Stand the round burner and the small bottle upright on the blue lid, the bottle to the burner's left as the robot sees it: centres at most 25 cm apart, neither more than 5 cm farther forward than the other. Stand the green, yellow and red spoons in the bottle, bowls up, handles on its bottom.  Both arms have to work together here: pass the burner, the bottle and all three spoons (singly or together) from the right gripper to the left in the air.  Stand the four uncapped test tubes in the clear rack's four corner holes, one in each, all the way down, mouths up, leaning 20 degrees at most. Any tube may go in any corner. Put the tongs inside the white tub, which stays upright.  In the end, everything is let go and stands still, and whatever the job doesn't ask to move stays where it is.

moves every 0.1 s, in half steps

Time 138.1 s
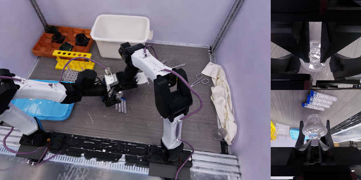C559 R475676358464593489530500405021 L481685360585545528531499405074

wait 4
R500502500500500500516
R500500500500500500516
R500500500500500500515
hold
hold
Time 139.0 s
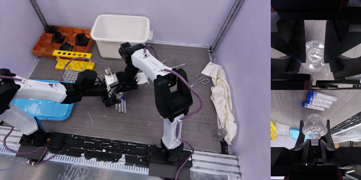C559 R475676358464593489530500405036 L481685359585546527531499405074

hold
hold
R513494505
R526486508
R551476510504496498500
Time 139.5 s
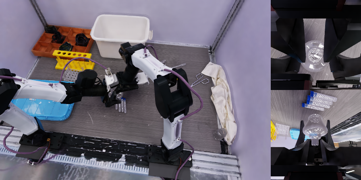C559 R476676358464593489531500405036 L481685359585546527531499405074

R575464510505490497500
R565466507505490497500
R570474494513478494500 L475500507502496504490
R572484480520464491500 L449502513503492505490
R576492474523460487500 L422502516502488508490
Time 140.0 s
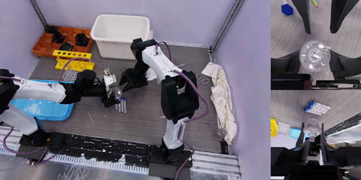C559 R488671358465593492538507408036 L478686360584546528532500405074

R581502470521460484500 L404500520500484509490
R580510472518462481500 L400500522500484509490
R560516481510470484500 L427506509499490507490
R558518482509470485500 L426514506495490509490
R560516481508470483500 L422518503493490510490
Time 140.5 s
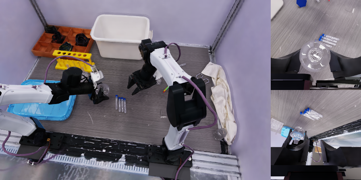C559 R498671354470595496555514418036 L463684364580548537541502409074

R569514477511468482500 L405516509493488510490
R558510482510474484500 L424512506495490509490
R560508481508472483500 L427512503494492507490
R561510481508470483500 L425518499493492508490
R570516479506468480500 L410522500491490509490
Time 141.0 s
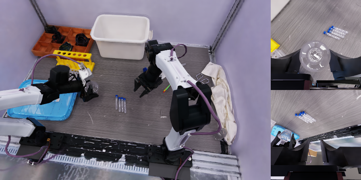C559 R506671351475597499567516428036 L448684368575549544549503413074

R561514479505474482500 L425518499492492506490
R561510479505472482500 L428516498494494505490
R562510478505470482500 L429520493491496504490
R571512476504466480500 L414522495490492502490
R561512481501472482500 L429520495490494502490
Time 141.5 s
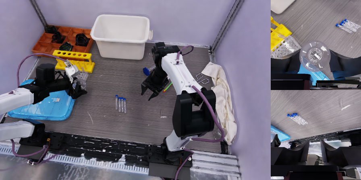C559 R515671348481598501579515440036 L432684373569550552559504419074

R561512481500470480500 L436520490492496502490
R562512478500468480500 L435520488491496500490
R572512474500466480500 L422518489492494497490
R562510476499472483500 L436516490492494497490
R562508478498470481500 L441516487492498497490
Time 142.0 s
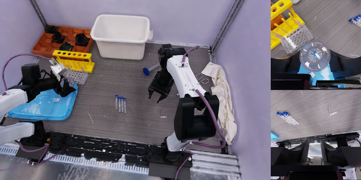C559 R524672345487599501588512453036 L416685376563550559567504425074

R562510476498468481500 L443516487493498494490
R571512472495466480500 L430516491494496492490
R562510476496472482500 L444514493493496494490
R566506476495468480500 L450518492494498492490
R570508475493464481500 L450516497498498490490
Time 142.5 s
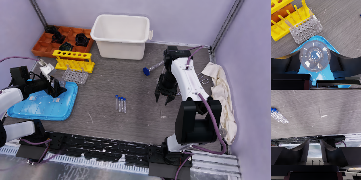C559 R532673342493600501595507469036 L403688377559549564572503431074

R573508471493464479500 L445512501499496489490
R585510465490458478500 L459532501498496492490
R593508462487450477500 L487542501501504493490
R602508458485446476500 L504544500504508494490
R605508456482442475500 L511546495501508493490
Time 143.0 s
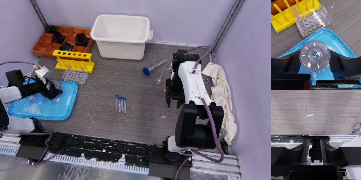C559 R546674337502600498600498491036 L395695378557549566575500434074

R607508455478440477500 L510526493502506495490
R607506455477438478500 L508508498504504494490
R607504455476438480500 L507500497504504494490
R607504455472438482500 L509502491499504494490
R606502458471438485500 L510506489497504493490
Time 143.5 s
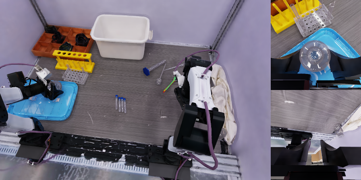C559 R563675329512599491597490522036 L395697379557547567575504434074

R605502460469438486500 L511508486494504492490
R603504461468438488500 L511508486494504492490
R603504461466438489500 L508506488495502494490
R606506462465440492500 L507506490496502495490
R608506461465440492500 L506504493
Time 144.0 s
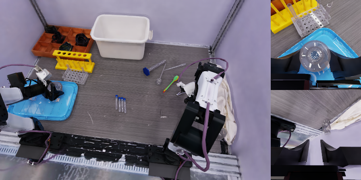C559 R579676322520596482585492551036 L396697378560545566574501432074

R584506472471454494500 L502504495
R580512477474460496500 L501504497
R574516479477468497500 L499502498
R571522478478474499500
R561520479478480499500
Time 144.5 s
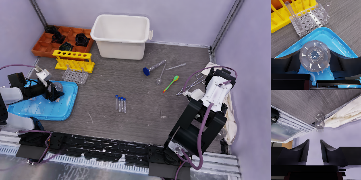C559 R591678317524595478575496566036 L396698377561546565573499432074

R551520486481484498500
R542520487486488498500
R540520486486492498500
R537520485487494500500
R534518487487496500500
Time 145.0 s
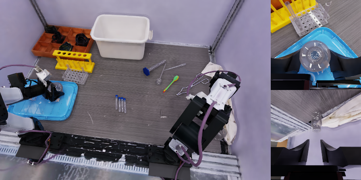C559 R597680317526594478572497570036 L396698377561546565573499432074

R531518486487496500500
R528518485488496499500
R527520483487496500500
R524516485487498500500
R518514487487498500500
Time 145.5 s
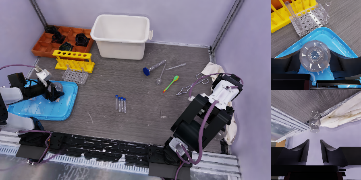C559 R600681316526594478571497570036 L396698377561546565573499432074

R515512489487498500500
R513510490488498499500
R512510488487500500500
R511510486487500500500
R509508487489500501500
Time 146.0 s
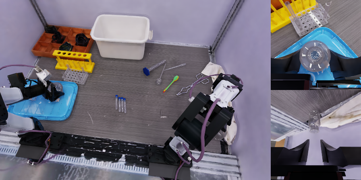C559 R601683315526593475571499571036 L396698377561546565573499432074

R507502490493500499500
R505498496
hold
hold
hold
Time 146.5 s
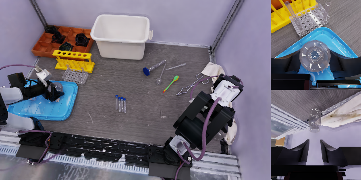C559 R602683314527592473571500571036 L396698377561546565573499432074

hold
R498500501501500502523 L499498503500498500514
R498500501501500502523 L501498502500498500512
R498500501501500502516 L501498502500498500511
L499498503
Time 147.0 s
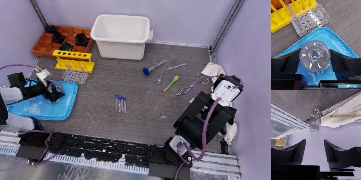C559 R602683314527592473571500571058 L396697377561546565573499432085

L498500501
hold
hold
R500512500 L499490503505500502500
R503522497 L496478506511500506500
R505540496 L494458511520500511500
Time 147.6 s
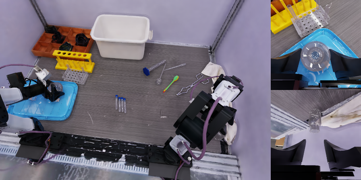C559 R602684314527592472571501571058 L396695378560544567574502432085

R504554494 L493444514526500512500
R504554498 L494436511528500513500
R504546505 L495440509527498512500
R509534509505500496500 L496450506522498510500
R507522510505500496500 L497462503517498508500
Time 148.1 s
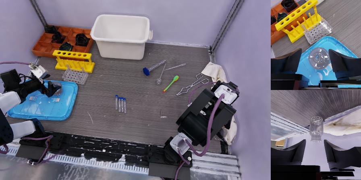C559 R602692312526592471571502571058 L395682381556535575573522435085

R505514506 L498474501512500508500
R503508505 L498480501510500507500
R501506502 L498484501509500505500
R498506501 L498486501507500506500
R498506501 L498486501506500504500
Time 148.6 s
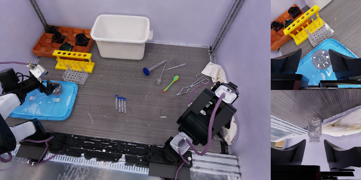C559 R602693313526592472571501571058 L395677381555531577572529437085

R498504501 L498486501507500506500
L496486502509500505500
L496490502506500504500
L496496502
hold
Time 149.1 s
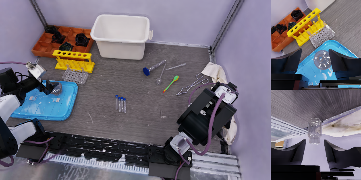C559 R603693313527592472571501571058 L395675381555529578571532438085

hold
hold
R499500498500500500460 L498500501501500502486
R499500498500500500460 L499500503501500502486
R500500500500500500460 L499500503501500502490
R498500501502500499469
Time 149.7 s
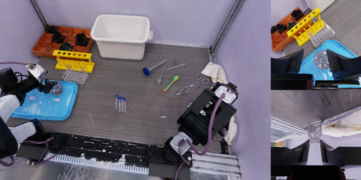C559 R602693313527592472571501571033 L394675381555529579572532438072

R498500501502500499469
R500500500502500499469
R501486502505500496490 L523502492497504499500
R503474503509500491490 L547504483496510495500
R502456508517502484490 L571506472493516494500
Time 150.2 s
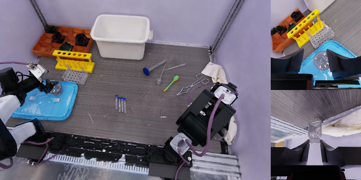C559 R602692313528592474571499571033 L397674381557528577569535437072

R501442511521504479490 L588514462487518491500
R500434513525504478490 L592528456479518488500
R500454509517504485490 L563540460476510487500
R480466514518510492490 L561544461473508488500
R461474520519516498490 L563544460473506488500
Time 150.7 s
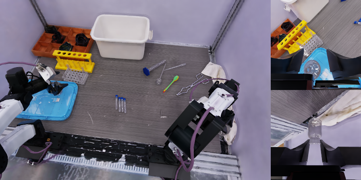C559 R602684315537592484572483567033 L412673376567528568561532427072

R445470525524520500490 L582540453473512488500
R458472519522518499490 L561536461478508490500
R457470517522522501490 L555532466478504490500
R452472520523526503490 L558532469481504491500
R443470529526528504490 L575528463480510489500
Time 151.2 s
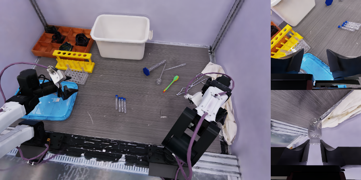C559 R592682317533594490578478558033 L427675369576531557553522418072

R457468526525524502490 L557524471485508491500
R457466526525528502490 L553520476485504491500
R453468528526530504490 L557522476485504491500
R443470535527532505490 L577524467482510490500
R456472529524526504490 L558520473486506493500
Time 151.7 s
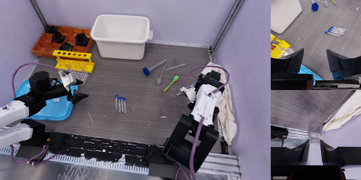C559 R582680321529596496586476545033 L441677363583532546543515411072

R455472527525530506490 L554516478488504492500
R452472529523532507490 L558510478489504490500
R440472537526532508490 L577506471490510487500
R455474532523526507490 L560504477491508489500
R452476531521530508490 L560498481492506488500
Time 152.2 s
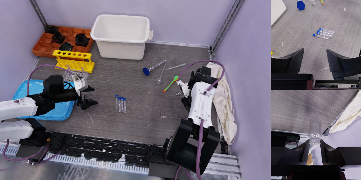C559 R572680324524597501593477530033 L453682357587535535535506407072

R450476530522532510490 L565486483493506485500
R438474537523534511490 L584484477492510484500
R452476531520528511490 L568482484493508485500
R445476534519534513490 L542470500500500485500
R433478537521540517490 L520464511504494485500
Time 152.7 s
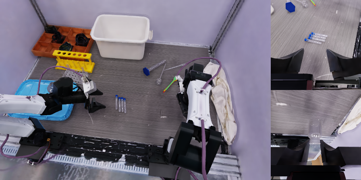C559 R563679327518598504597482514033 L462684352590534527529500404072

R436478538518534516490 L513468509504496489500
R426480541517538518490 L510476507503496492500
R422482540515544522490 L509478505501498493500
R430484539513538518490 L508482503501498493500
R424484541512542521490 L505486502
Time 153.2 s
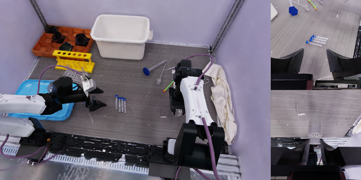C559 R549679332509599507599491494033 L464682353590531529531500405072

R421484543511546524490 L503490501
R431482541509540520490 L502494499
R423482544508542523490
R418484547506544523490
R426482545507538521490
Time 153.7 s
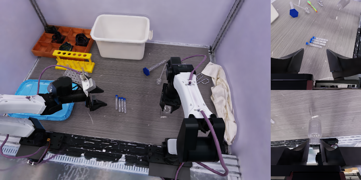C559 R537679335500600507596501473033 L464681353591530530531500405072

R419484548506540523490
R416482552505544524490
R426482549506538522490
R417484554504540522490
R412484554500544524490
